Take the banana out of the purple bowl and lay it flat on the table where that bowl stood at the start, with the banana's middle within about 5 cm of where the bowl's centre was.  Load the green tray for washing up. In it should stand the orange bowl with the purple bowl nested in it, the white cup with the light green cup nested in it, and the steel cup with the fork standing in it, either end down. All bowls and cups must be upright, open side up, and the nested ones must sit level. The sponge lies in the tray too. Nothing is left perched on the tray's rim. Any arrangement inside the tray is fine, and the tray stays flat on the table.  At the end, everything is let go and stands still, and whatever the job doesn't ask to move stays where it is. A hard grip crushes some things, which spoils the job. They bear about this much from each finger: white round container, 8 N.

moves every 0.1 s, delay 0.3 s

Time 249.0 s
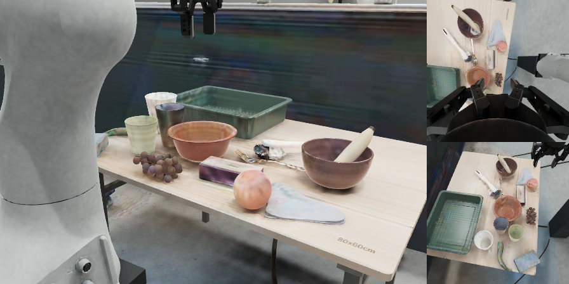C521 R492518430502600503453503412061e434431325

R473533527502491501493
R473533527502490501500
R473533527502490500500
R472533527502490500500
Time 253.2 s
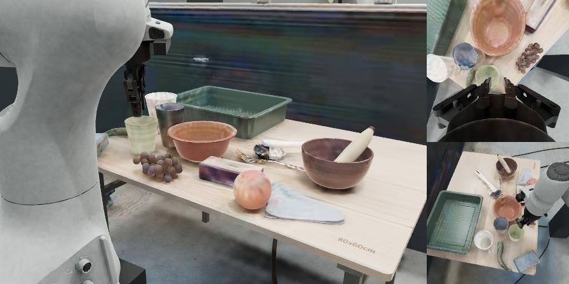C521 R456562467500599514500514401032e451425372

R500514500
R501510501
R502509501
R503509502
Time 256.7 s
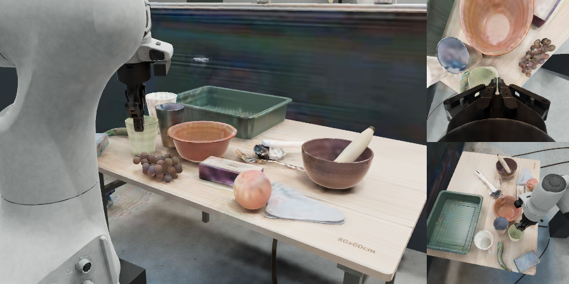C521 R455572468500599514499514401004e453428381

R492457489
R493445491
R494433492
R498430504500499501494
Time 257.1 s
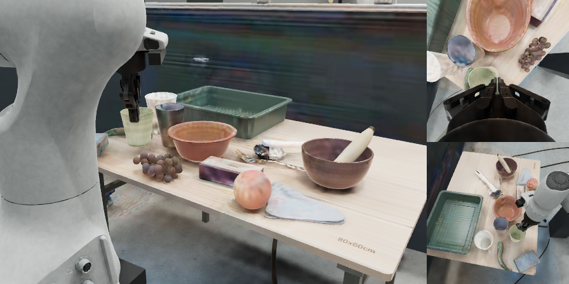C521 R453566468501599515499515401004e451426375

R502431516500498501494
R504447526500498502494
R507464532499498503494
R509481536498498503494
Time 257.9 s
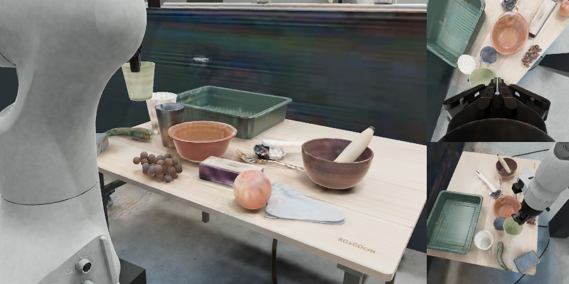C521 R454538478502598517497517402004e448424362

R514502545497497501496
R511500534497497501496
R510500531497497501496
R509499527497497500496
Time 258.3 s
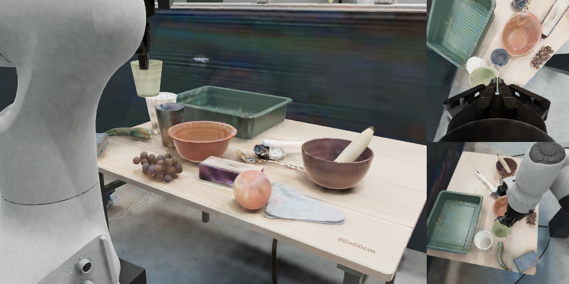C521 R457539488501599517497517402004e451425372

R509498526497497500496
R507497521497498500496
R506499518498498501496
R506500514
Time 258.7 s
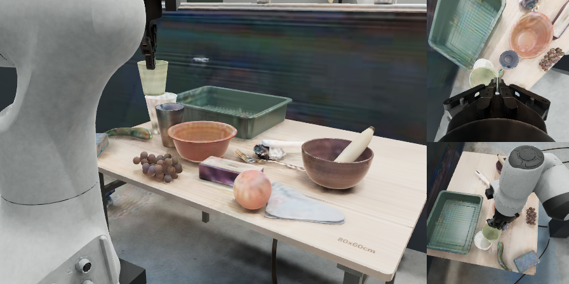C521 R460541498501599516497516401004e454428382

R506501512
R505501510
R505501510
R505501510
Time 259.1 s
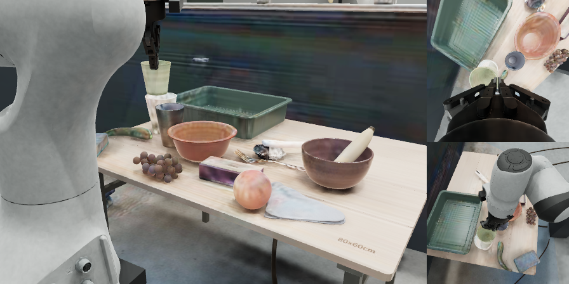C521 R461542503500599516497516401004e455430386

R505500510
R505498508
R504497506
R503495504
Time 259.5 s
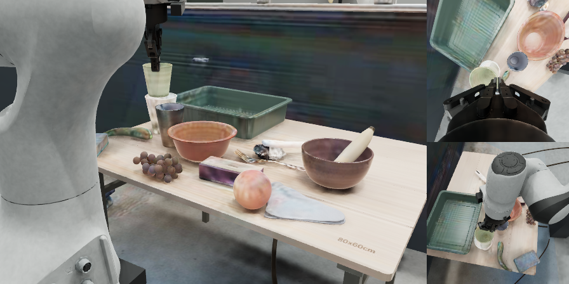C521 R461543505500599516497516401004e456431389

R503495502
R503494502
R503494501
R502495501
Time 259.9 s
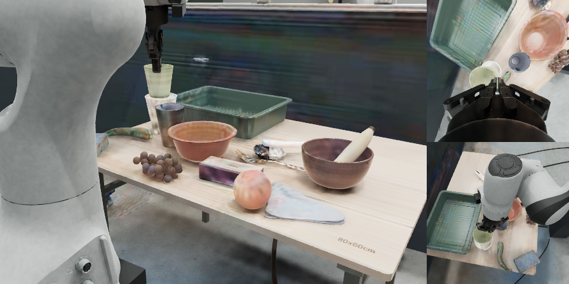C521 R462544507500599516497515401004e456432391

R501497500
hold
hold
hold
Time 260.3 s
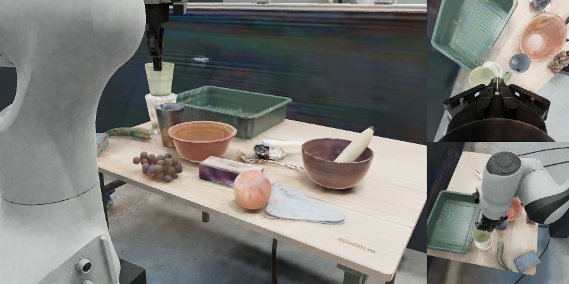C521 R463543507500599515498515401004e457432391

hold
hold
R498513501
R497524502
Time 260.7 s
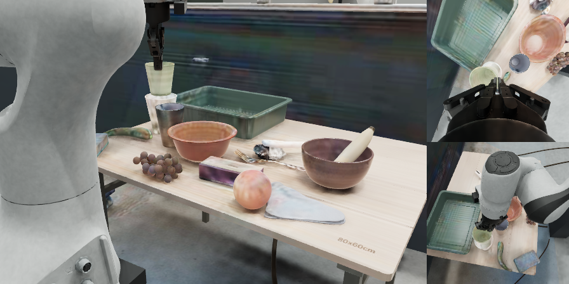C521 R463543507500599514499514401004e457432391

R497524503
R497527504
R498526505
R499523505
R500520504503501498496
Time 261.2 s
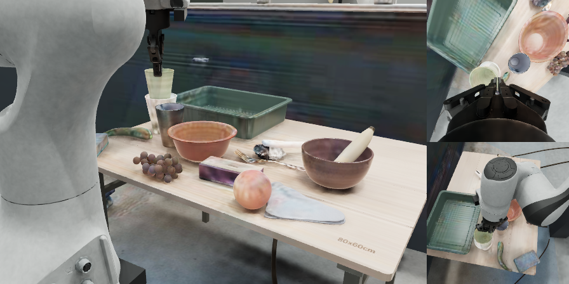C521 R462548507499599512499512401004e457433393

R500517503503501498496
R500514502503501498496
R499512502503502499496
R499510501503502499496
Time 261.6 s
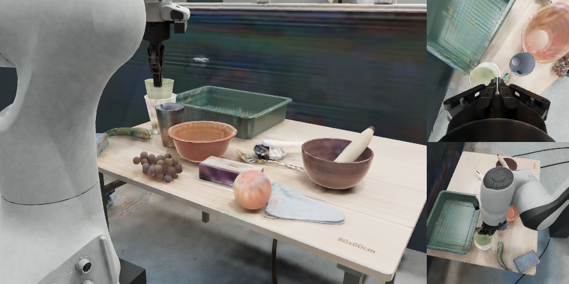C521 R462555507499599512500512401004e458435397

R499510501503502499496
R499510501503502499496
R499509501503502499496
R499507500503502499496
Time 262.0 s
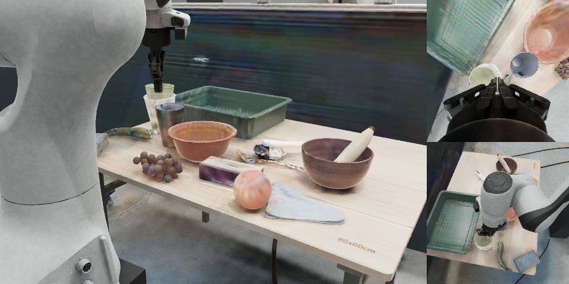C521 R462558508499599512501512401004e459437399

R499504500503502498496
R499502500503502498496
R499501500503502499496
R499501500503502499497
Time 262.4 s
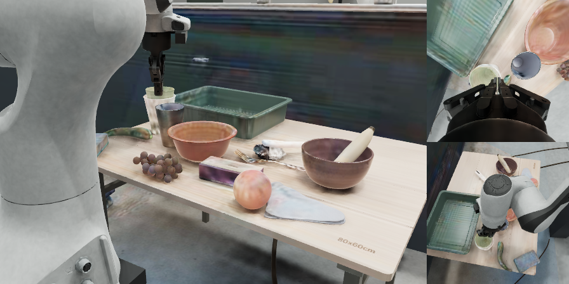C521 R462560508499599512501512401004e459437400

hold
hold
R500500497
R500500497
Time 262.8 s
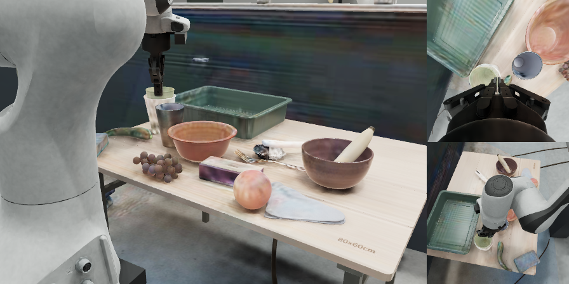C521 R462561508499599514500514401003e459437400

R500500498
R500500498
hold
hold
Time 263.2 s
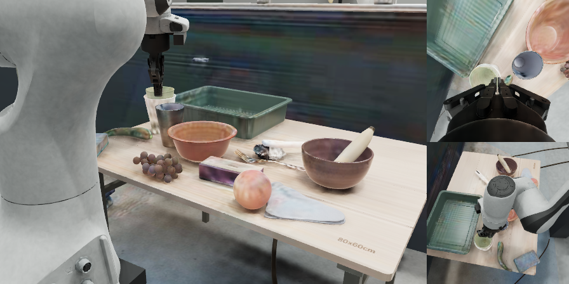C521 R462561508500599515499515401003e459437400

R500500498499500500517
R500500498499500500517
R500500498499500500515
R500500499499500500507
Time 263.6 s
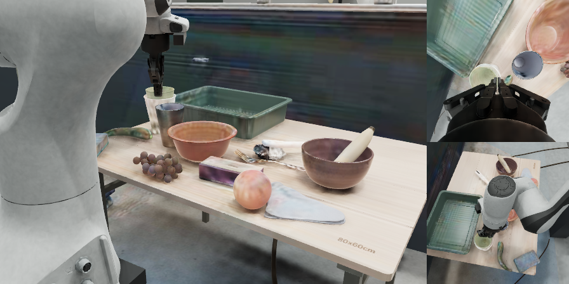C521 R462561508500599515499515401004e458437400

hold
R500497502
R500497502
R500497502
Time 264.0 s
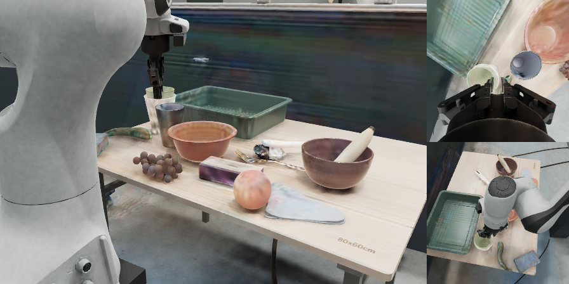C521 R462562507500599514499514401020e458437400

R500497502
R500498502
hold
R500494500
R500489499
R500479497
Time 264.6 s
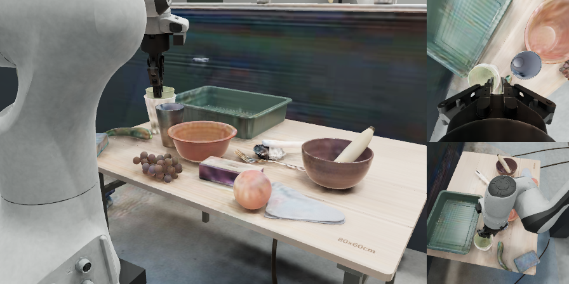C521 R462561508500599515499515401019e458437399

R499470495
R490475490499492500500
R481482485499484501500
R473497481498476501540
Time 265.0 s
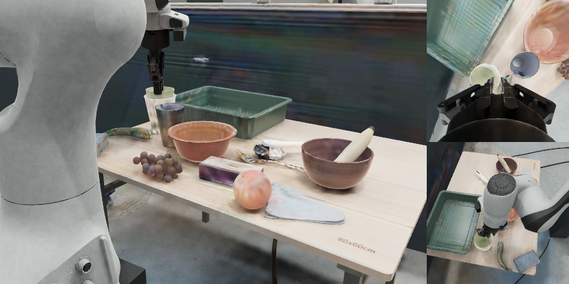C521 R462558508501599514499514401019e458436398

R469509477497473502540
R469516475497472502540
R470519475497471502540
R471518476498471502540
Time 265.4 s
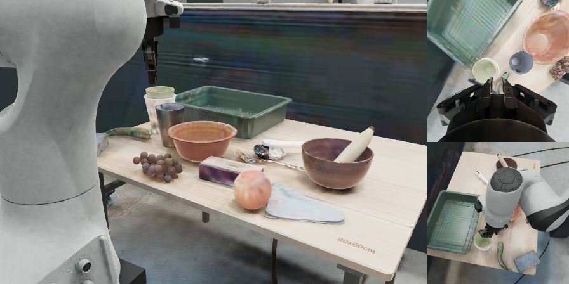C521 R458552505501599513513513402026e456434394

R472517477498471502539
R472516478499471502530
R472516479499471502522
R473516480500471502514
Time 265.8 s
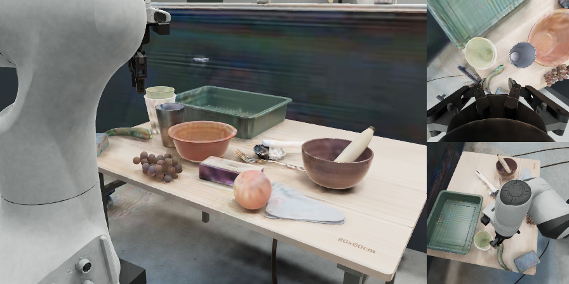C521 R449557499499600508540508409059e455433394

R473517480500471502506
R473517481501471501500
R473518482501471501500
R473519483501470500500
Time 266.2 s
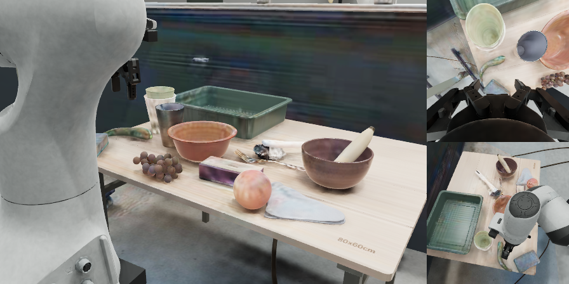C521 R442561494497600504561505421085e454433394

R473519483501470500500
R472520484501470500500
R472521485501471500500
R479518490502478501500
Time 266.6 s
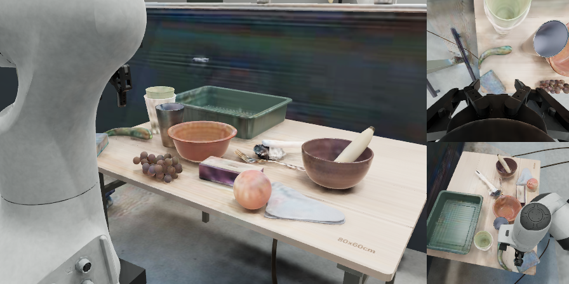C521 R433565487498600500583502444085e453433394

R481518492502480501500
R483518494502480502500
R484518494502481502500
R486515496502485502500
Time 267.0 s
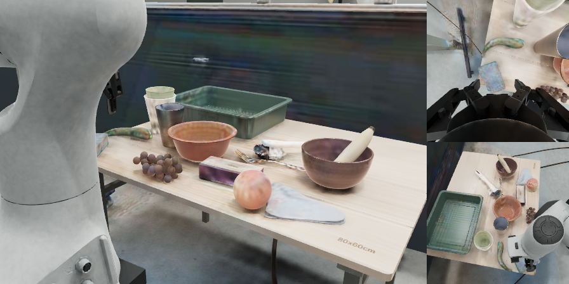C521 R426569482500600499594500465085e451433394

R489516498502487502500
R491515499502488502500
R492516500502488502500
R493517500501488503500
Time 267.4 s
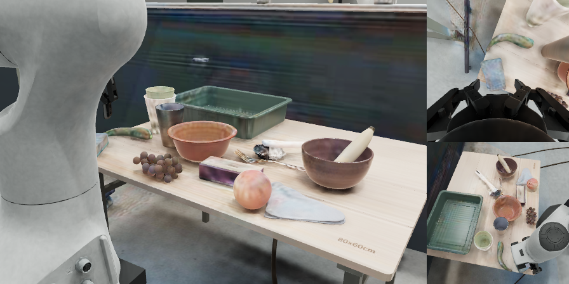C521 R423572480501600499598498480085e451434396

R493517500501488503500
R493517500501488503500
R493514502502491503500
R493511502502494503500
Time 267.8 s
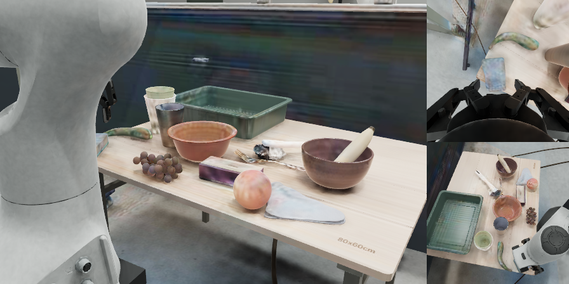C521 R422574479502600498599497489085e451435397

R494509503502496503500
R494507503502496503500
R494506503502496503500
R494506503502497503500
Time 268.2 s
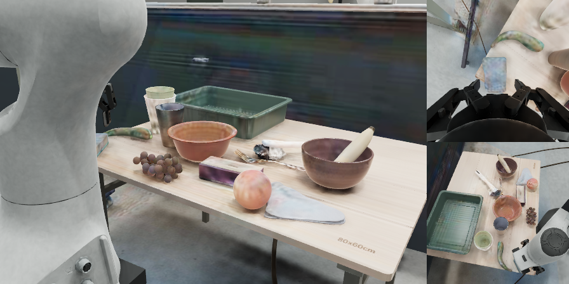C521 R422577479503600498600497495085e451436399

R495506501501498503500
R497505500
R499503499
hold
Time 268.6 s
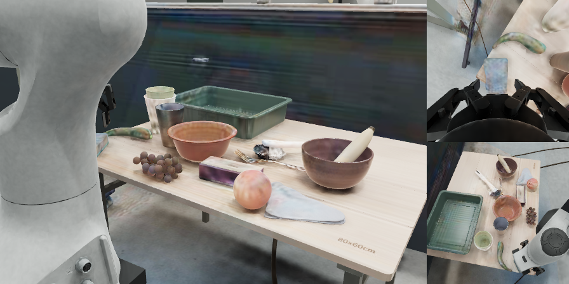C521 R421577480501600500600499497085e452437399

hold
R501498500
R501498499
R500498499
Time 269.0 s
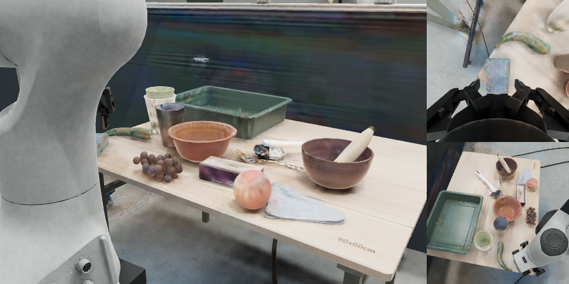C521 R420579480500600500600500498085e452437401

R500498499
R499498499
R499499499
hold
